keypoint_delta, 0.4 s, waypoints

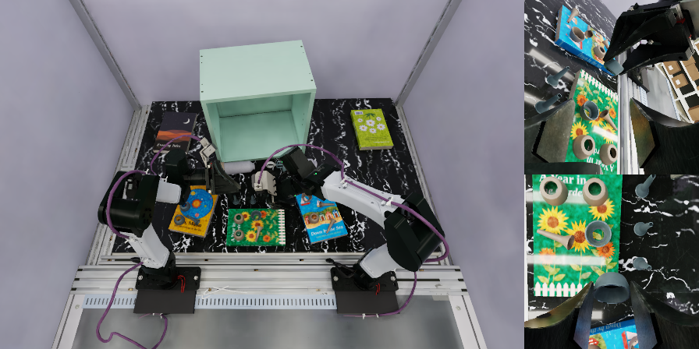R 14 840 391, -68 73 3, -5 -8 100, 37. L -106 823 436, 100 4 4, 6 -74 -66, 58. Camera 957, -2 86 51, 100 2 0

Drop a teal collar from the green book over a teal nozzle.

R509498509434409527445413501 L505479493498473548498512499
